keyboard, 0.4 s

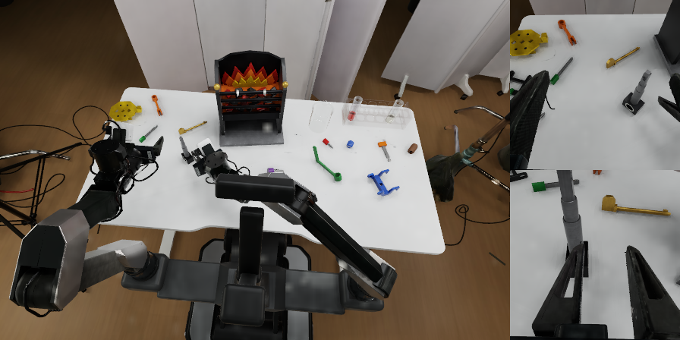R -181 821 545, -58 25 77, 80 0 60, 32. L -308 667 486, 8 32 94, 100 1 -9, 94. Camera 902, 1 87 50, 100 -1 0

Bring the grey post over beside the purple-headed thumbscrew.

R> a15 f4 w4 q1 x1
